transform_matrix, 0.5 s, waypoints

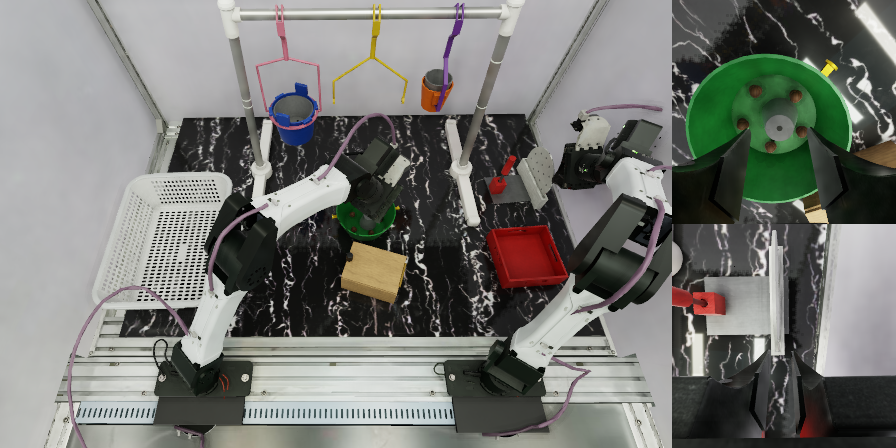R 439 -518 123, 71 6 -70, 9 -100 1, 20. L 387 -62 71, 38 -34 -86, -68 -73 -1, 52. Camera -119 10 850, 51 2 -86, 0 -100 -2
right matrix: 0.697 0.093 0.711 0.439 0.070 -0.996 0.061 -0.518 0.714 0.007 -0.700 0.123; gripper: 0.020
left matrix: 0.628 -0.678 0.382 0.387 -0.585 -0.735 -0.344 -0.062 0.514 -0.007 -0.858 0.071; gripper: 0.052

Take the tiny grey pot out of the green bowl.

right matrix: 0.689 0.095 0.718 0.430 0.068 -0.995 0.067 -0.516 0.721 0.003 -0.693 0.136; gripper: 0.021
left matrix: 0.635 -0.680 0.365 0.385 -0.590 -0.733 -0.338 -0.063 0.498 0.000 -0.867 0.043
